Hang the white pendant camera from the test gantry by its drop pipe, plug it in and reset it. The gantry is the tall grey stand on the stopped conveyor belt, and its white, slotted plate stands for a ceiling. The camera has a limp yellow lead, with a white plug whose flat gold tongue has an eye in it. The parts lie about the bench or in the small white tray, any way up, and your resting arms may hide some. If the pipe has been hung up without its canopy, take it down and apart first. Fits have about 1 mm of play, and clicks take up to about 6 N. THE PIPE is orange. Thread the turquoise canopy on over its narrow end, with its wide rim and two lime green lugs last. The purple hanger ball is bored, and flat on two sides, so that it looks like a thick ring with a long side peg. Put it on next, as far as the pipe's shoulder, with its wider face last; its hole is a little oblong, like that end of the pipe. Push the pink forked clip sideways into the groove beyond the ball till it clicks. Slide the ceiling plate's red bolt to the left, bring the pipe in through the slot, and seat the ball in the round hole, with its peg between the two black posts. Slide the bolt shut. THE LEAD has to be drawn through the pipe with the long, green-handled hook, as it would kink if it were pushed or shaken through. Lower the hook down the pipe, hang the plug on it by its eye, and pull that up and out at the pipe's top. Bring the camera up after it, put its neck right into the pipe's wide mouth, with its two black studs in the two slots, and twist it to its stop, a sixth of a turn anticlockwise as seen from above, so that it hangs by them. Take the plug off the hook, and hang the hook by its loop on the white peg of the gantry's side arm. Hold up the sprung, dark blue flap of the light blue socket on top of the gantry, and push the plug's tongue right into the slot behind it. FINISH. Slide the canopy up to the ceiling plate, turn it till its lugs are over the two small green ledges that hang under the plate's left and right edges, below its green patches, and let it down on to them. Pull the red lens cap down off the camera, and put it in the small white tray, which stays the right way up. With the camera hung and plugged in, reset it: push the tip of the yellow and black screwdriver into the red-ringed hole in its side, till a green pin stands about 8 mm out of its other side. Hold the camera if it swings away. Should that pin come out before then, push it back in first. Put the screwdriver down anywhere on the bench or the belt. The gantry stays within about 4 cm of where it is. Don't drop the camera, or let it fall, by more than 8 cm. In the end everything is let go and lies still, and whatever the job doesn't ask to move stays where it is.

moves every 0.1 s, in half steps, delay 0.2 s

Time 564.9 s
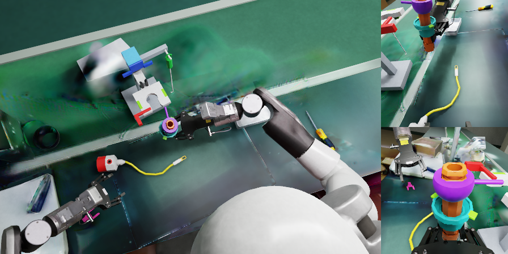C570 R475719324405522478474486596026e597711287 L437730284556563553556519419060e415680171

R498494504495490493490 L441532457487492504500
R499496502496492496490 L463522470490496502500
R500494504497492496490 L464524469490496502500
R499496502496490496490e497480532 L454526463487496503500
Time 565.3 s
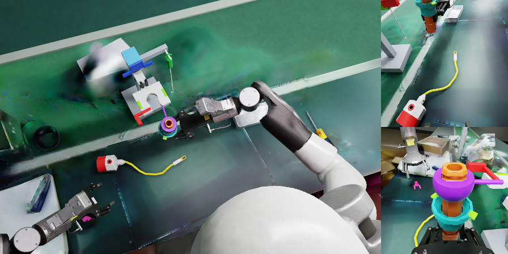C570 R475719324408525470467490594026e595709291 L428734277553568551559514420060e413675168

R498494504495490493490e496476538 L444532456485494504500
R500498504498494495490 L464522473492496503500
R497496505497494496490 L465522471490496502500
R498496504494490495490 L455530461486494502500e494480499
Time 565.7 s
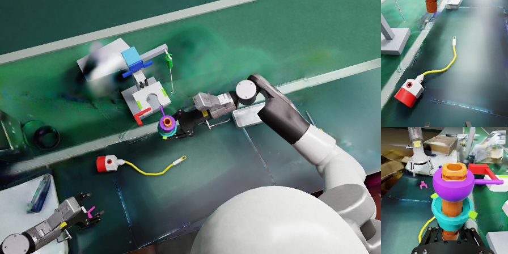C570 R475718324411527464461494592026e594706296 L420739271550573547561509421060e413673167

R494492508494488495490e487472538 L447532458487494504500e494478499
R495492506497492496490e495472536 L461520471491496504500
R495498518 L470516476492496503500
R492500521 L471516477492496503500
